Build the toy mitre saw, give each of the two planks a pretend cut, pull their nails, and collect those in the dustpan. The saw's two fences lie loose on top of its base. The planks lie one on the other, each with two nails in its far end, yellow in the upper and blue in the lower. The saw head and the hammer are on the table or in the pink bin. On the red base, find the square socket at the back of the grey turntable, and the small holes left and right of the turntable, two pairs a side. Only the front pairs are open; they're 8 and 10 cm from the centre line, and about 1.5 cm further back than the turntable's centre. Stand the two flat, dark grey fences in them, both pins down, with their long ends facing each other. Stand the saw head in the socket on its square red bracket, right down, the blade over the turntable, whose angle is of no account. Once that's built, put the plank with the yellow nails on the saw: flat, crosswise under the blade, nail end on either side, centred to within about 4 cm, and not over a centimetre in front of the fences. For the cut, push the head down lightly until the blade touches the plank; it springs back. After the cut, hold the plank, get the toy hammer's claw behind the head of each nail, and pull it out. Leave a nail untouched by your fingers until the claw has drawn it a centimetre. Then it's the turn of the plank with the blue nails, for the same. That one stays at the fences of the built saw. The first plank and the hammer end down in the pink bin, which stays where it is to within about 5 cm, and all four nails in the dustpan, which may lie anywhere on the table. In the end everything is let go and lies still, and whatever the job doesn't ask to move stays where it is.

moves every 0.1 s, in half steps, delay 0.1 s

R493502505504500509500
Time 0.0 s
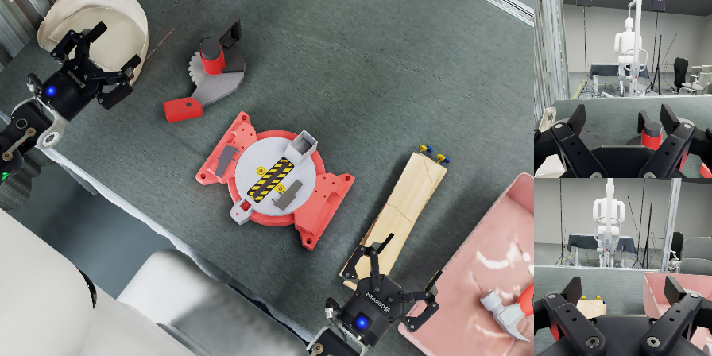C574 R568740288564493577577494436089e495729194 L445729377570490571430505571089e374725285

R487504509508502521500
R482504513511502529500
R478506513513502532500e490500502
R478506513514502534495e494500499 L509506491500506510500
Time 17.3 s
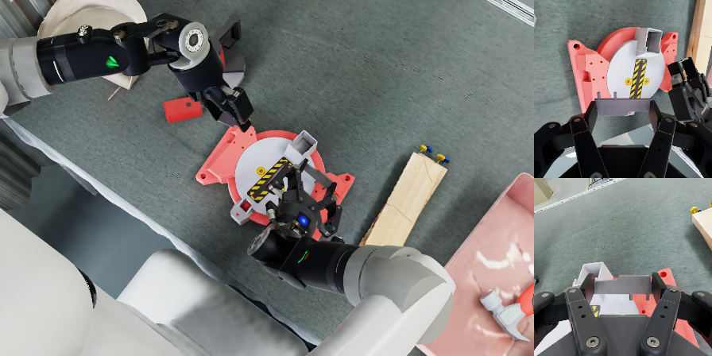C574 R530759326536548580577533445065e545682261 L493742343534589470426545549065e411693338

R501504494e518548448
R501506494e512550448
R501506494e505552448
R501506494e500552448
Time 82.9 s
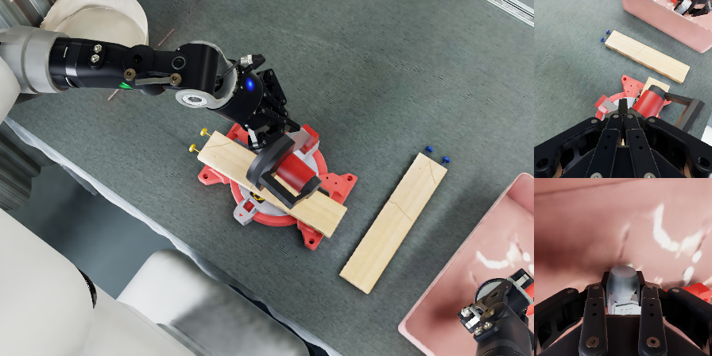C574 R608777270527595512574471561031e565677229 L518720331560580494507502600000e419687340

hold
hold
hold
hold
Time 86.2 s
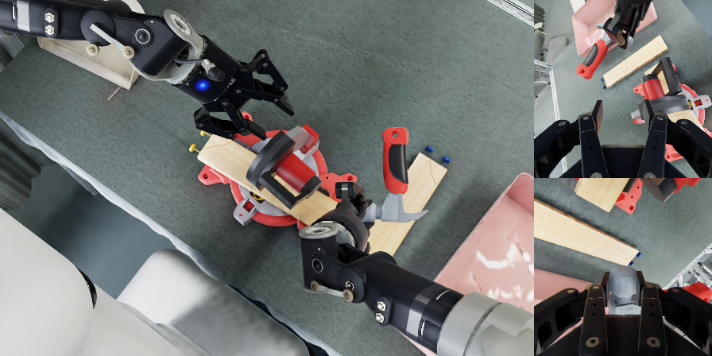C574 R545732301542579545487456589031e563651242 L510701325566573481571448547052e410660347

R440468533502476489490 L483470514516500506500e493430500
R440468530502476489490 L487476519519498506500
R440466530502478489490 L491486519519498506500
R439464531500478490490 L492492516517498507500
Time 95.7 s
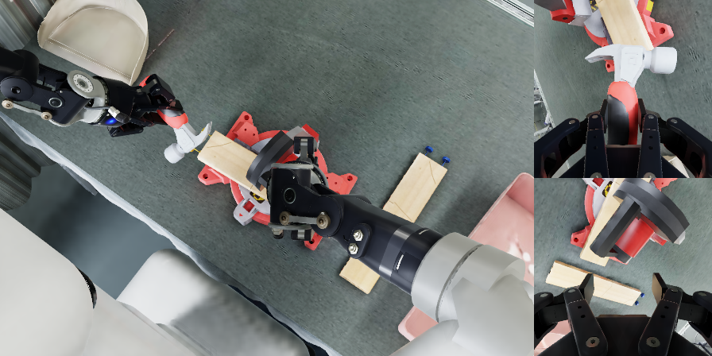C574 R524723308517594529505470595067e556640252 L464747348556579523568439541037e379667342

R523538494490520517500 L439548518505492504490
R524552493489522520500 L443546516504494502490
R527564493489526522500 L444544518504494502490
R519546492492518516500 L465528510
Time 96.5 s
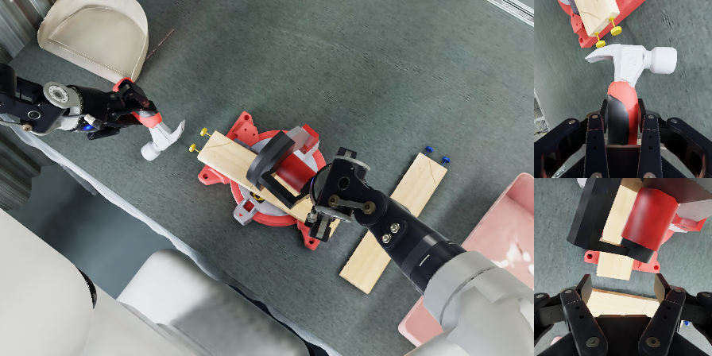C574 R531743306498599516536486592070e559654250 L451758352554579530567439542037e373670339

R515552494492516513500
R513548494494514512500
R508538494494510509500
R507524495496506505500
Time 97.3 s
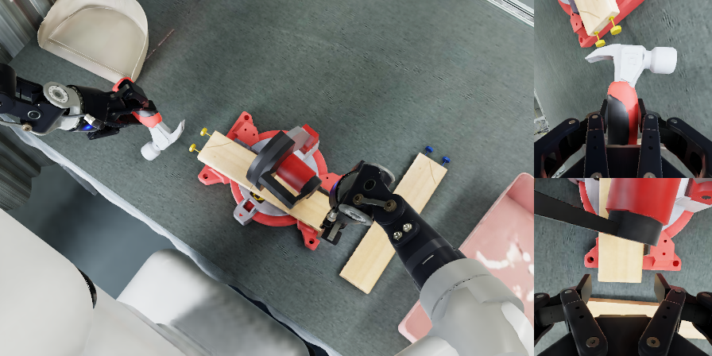C574 R536756305488599510549497587070e559663250 L451758352554579530567438542037e373670339

R503516498498504504500e494498509
R507512500500504503500
R504512499498504504500
R503512498
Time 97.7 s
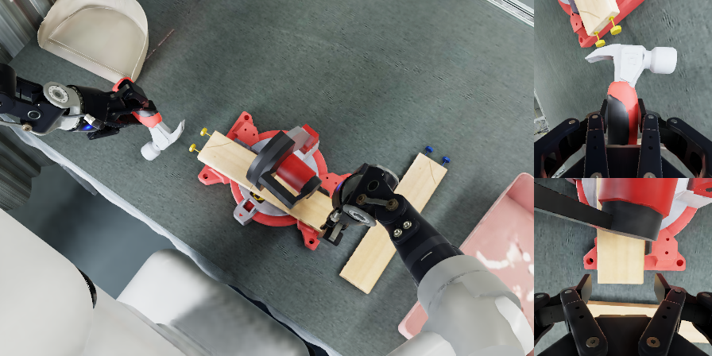C574 R536759305485598509552500586070e558664251 L451758352554579530567438542037e373670339

R500508497
R499504496
R500504497
hold
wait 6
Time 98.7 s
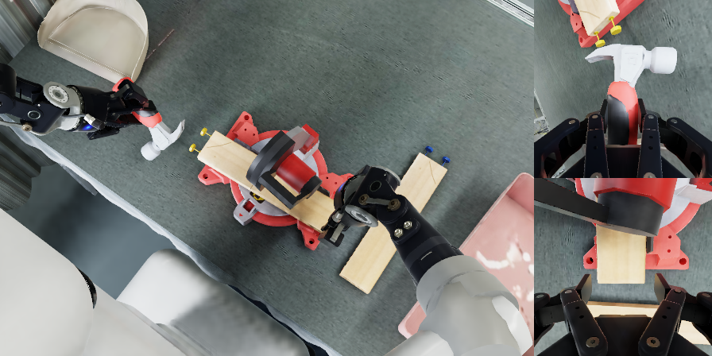C574 R536760305484598509552501585070e558665251 L451758352554579530567438542037e373670339

R497512500500502500507
R496524501500502500507
R493528500500500500506
R496526501
R496522501
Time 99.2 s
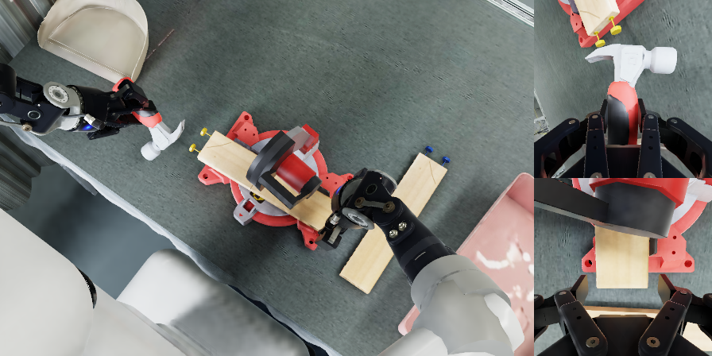C574 R536764305484598509553501585078e557668252 L451758352554579530567438542037e373670339

R496516501
R497508502
R498508501e494496512
R498510501e492496513
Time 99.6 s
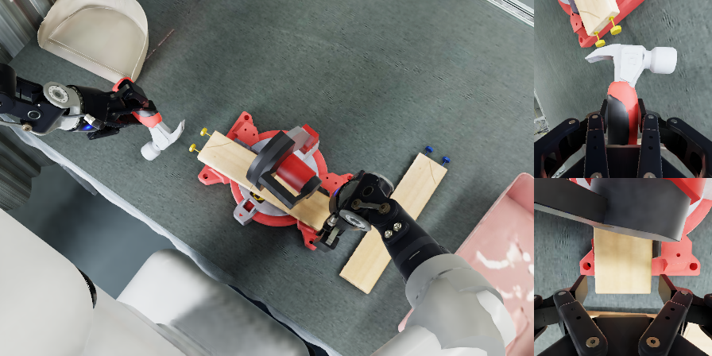C574 R535767305484598509553501585078e556670253 L451758352554579530567438542037e373670339

R501510504
R499510506
R497508502
R498504501500500500460
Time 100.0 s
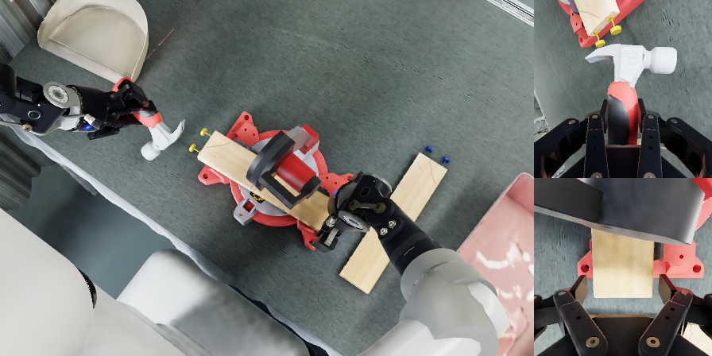C574 R535770305484598509553501585078e554670255 L451758352554579530567438542037e373670339

R500502503500500500460
R498500501500500500460
R498500501500500500460
R498500501500500500460
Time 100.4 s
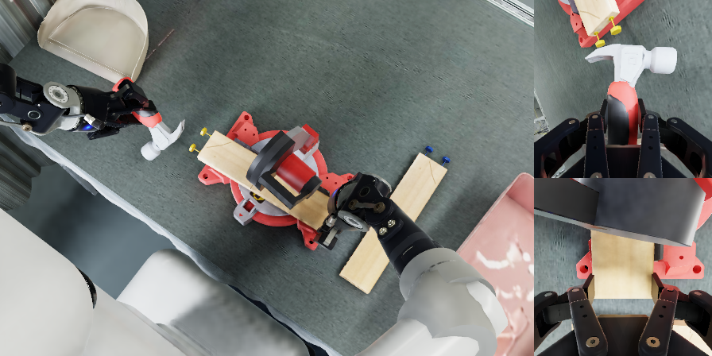C574 R535770305484598509553501585061e554670255 L451758352554579530567438542037e373670339

R497500500500500500460
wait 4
R498498497501500502490
R497496495
R499494496503502505490
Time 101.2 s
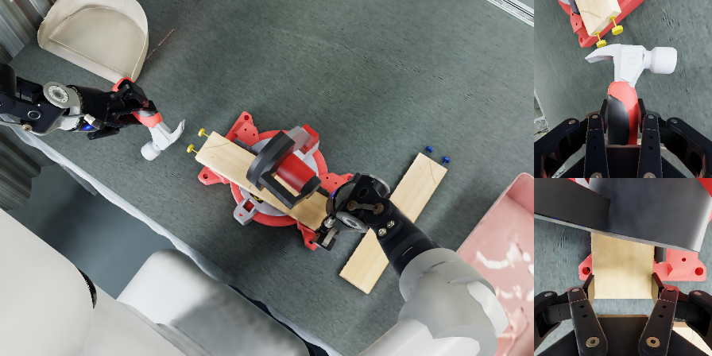C574 R534770305483598509553501585061e554670255 L451758352554579530567438542037e373670339

R500494497505502507490
R503494500506500508490
R501492502507500510490
R503494498507502510490
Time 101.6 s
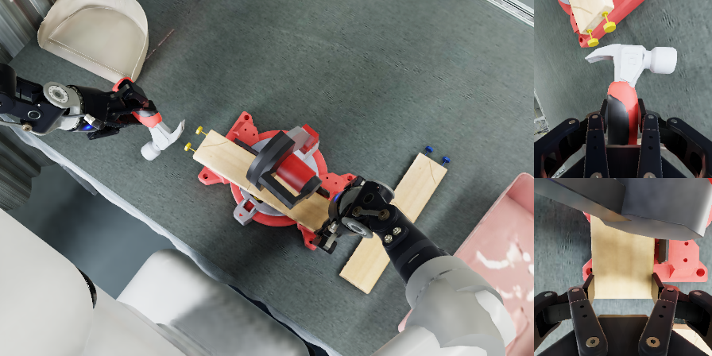C574 R533769304478597512553501585061e556670252 L451758352554579530567438542037e373670339

R503494498506502508490
R500496497503500508490e502490499
R500496500505500507490e501488502
R504496502
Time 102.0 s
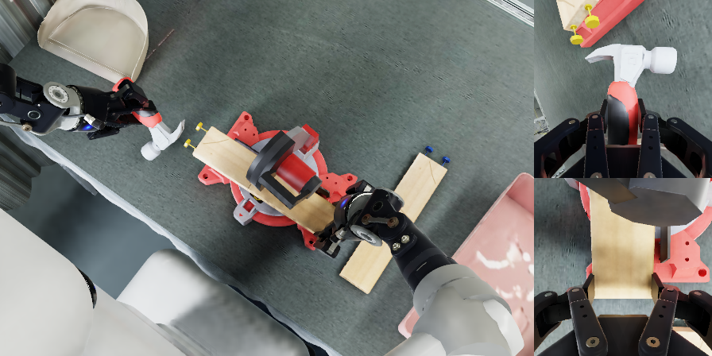C574 R533768304472595516553502585061e557669250 L451758352554579530567438542037e373670339

R502496503
R504496502
R504498502
R504498502
R504498502
R504498502
R504498502
R504498502
R504498502
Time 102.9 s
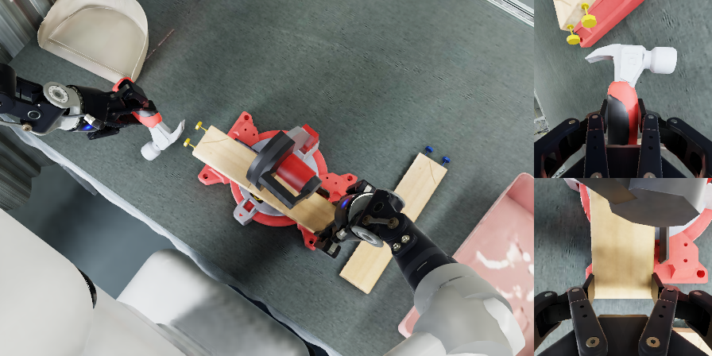C574 R533768304472594517553501585061e557669251 L451758352554579530567438542037e373671339

hold
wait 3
L510502493
L520504483499500498490
L517502486
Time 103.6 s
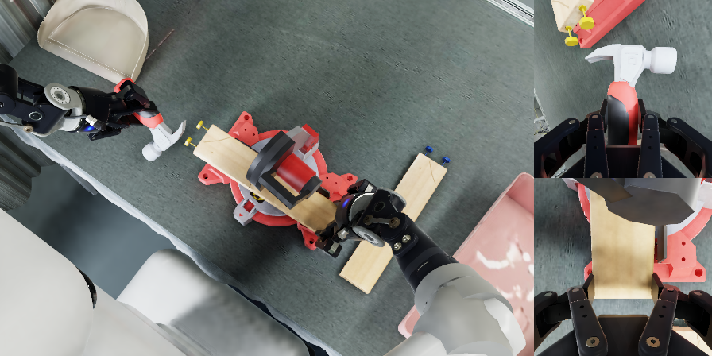C574 R534768304472594517553501585061e557669251 L452758351554579530567438542037e374671339

L514502488
L516502488499500498490
L518502487
L515500490
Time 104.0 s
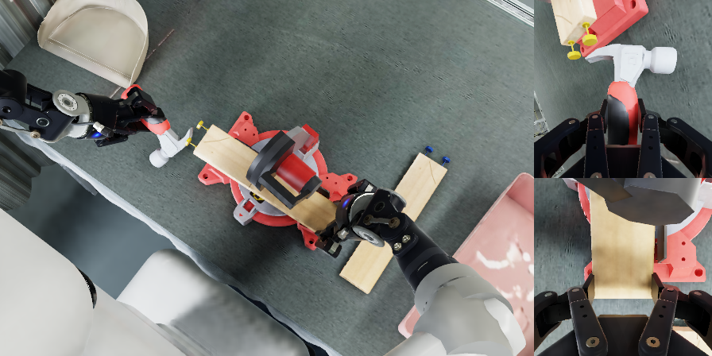C574 R534768304472594517553501585061e557669251 L455759349555578529566438542037e377673340

L508500494
L510500493
L510500493
L513500491
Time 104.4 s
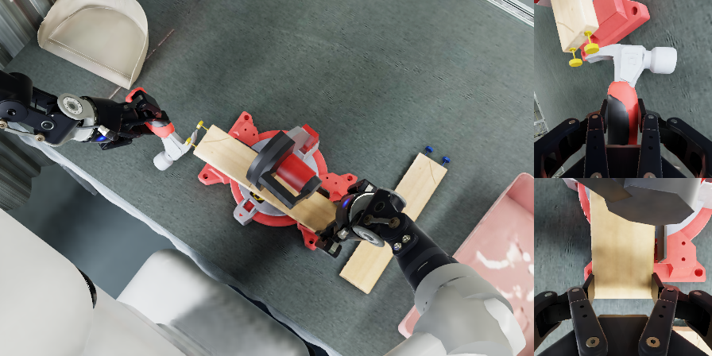C574 R534768304472594517553501585061e557669251 L457760347555578529566438542037e378674340

L511500492
L507500495
hold
hold
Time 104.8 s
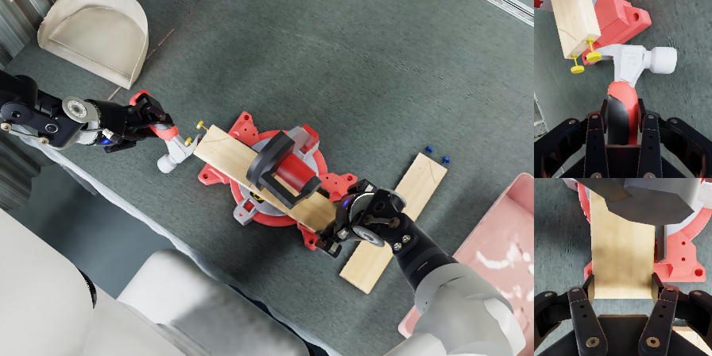C574 R534768304472594517553501585061e557669251 L458760346555578529566438542037e380674341

hold
L507494503499500498490
L512492506
L512490511
L509490513
L508494511
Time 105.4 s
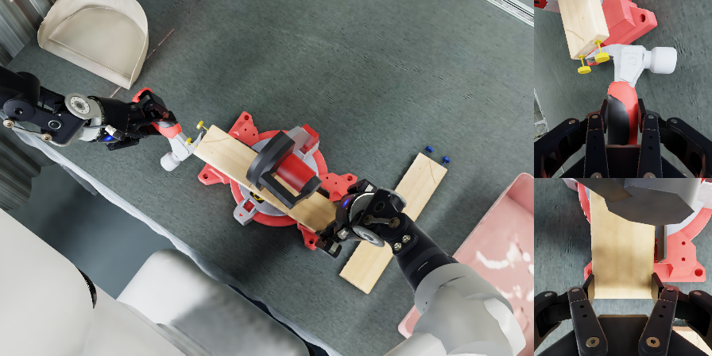C574 R534768304472594517553501585061e557669251 L460758347555578528566438543037e380674341

L507496510
L506496508
L506494508
L500494510
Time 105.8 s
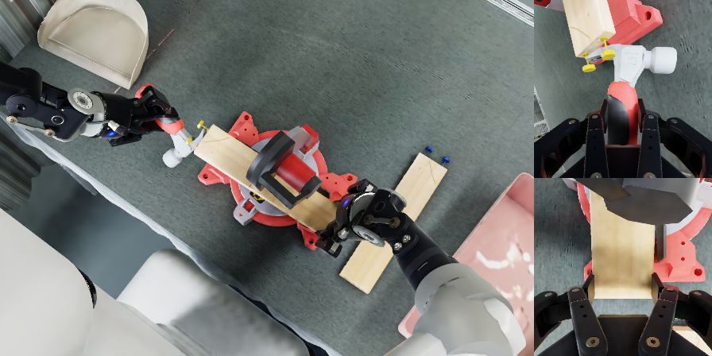C574 R534768304472594517553501585061e557669250 L461758349555578528566438543037e381673341

L495496511
L490498510
L488496511
L488496511
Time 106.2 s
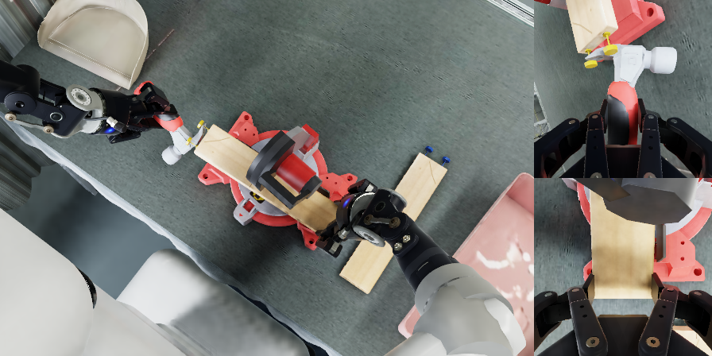C574 R534768304472594517553501585061e557669250 L461757350556578528566438543037e380673341

L486498512
L486498512
L488498511
L493500507
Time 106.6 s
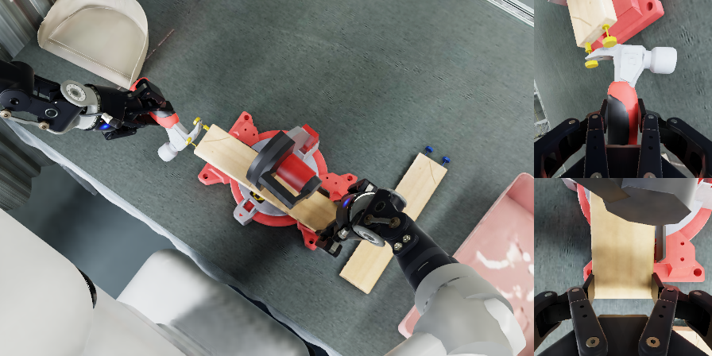C574 R534768304472594517553501585061e557669250 L459757351556578528566438543037e378672341

L495500503
L495500503
L495500503
L497500502
L497500502
L498500504
L498500504
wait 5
L500502500
L503502498
L503506493
L502508489
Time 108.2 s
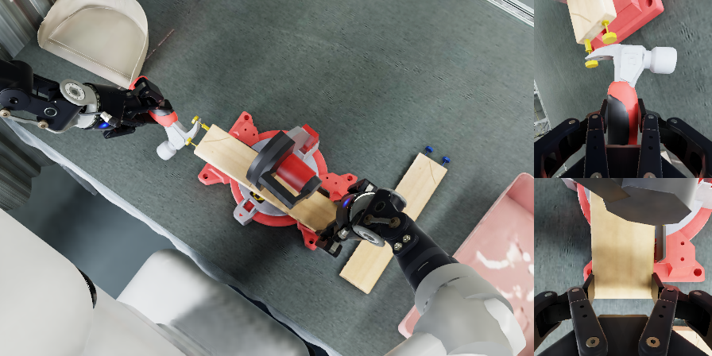C574 R534768304472594517553501585061e557669250 L458757352555578529566438542037e378672341

L497510485
L495514482
L490512483
L488510486
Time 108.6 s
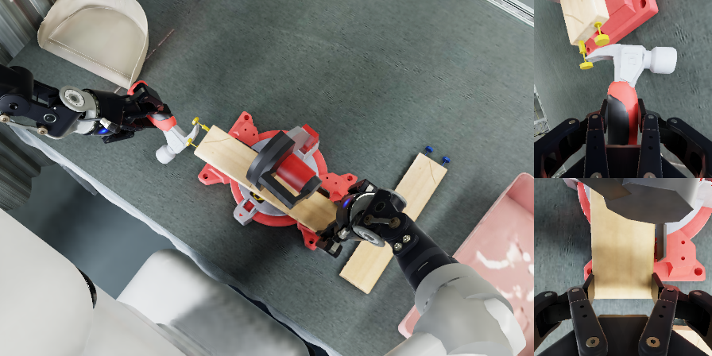C574 R534768304472595517553501585061e557669250 L457759350555578529566438542037e378673340

L483506490
L480502489
L477498482
L477496475
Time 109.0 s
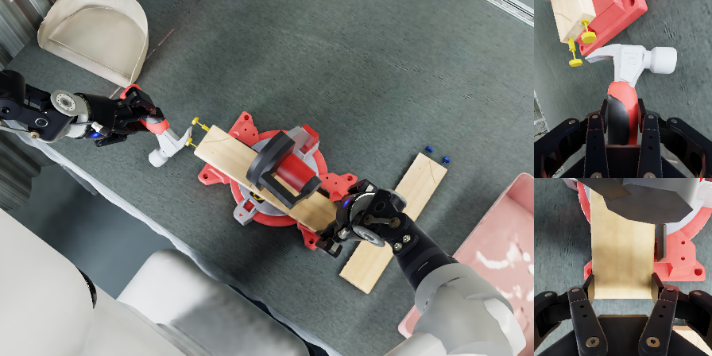C574 R534768304472595517553501585061e557669250 L454760349555578529566438542037e376673339

L484498467
L491500467
L497500475
L503500480
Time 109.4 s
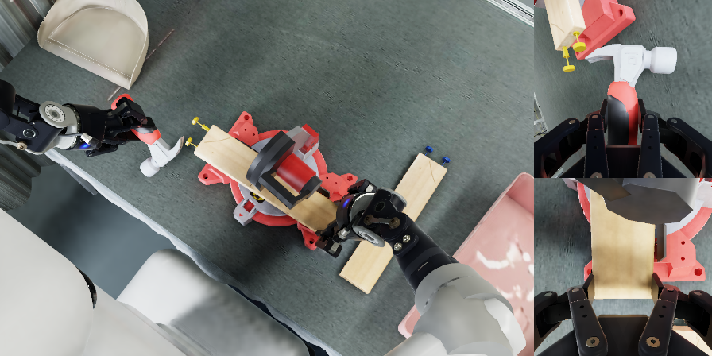C574 R534768304472595517553501585061e557669250 L450759344555578529566438542037e373672338

L509500479
L511502478
L510502483
L511500485
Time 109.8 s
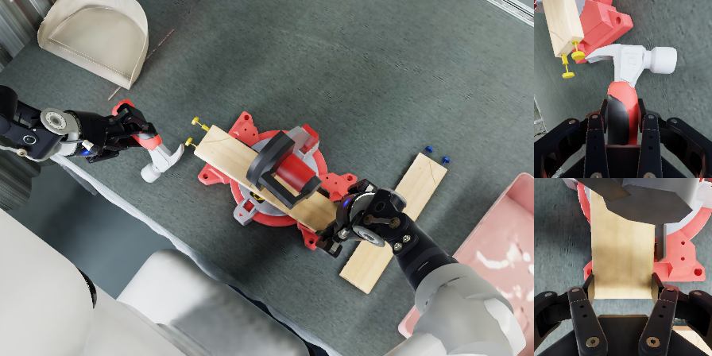C574 R534768304472594517553501585061e557669250 L451759341555578529566438542037e374673338

L514500485
L514502485
L514500488
L509500491
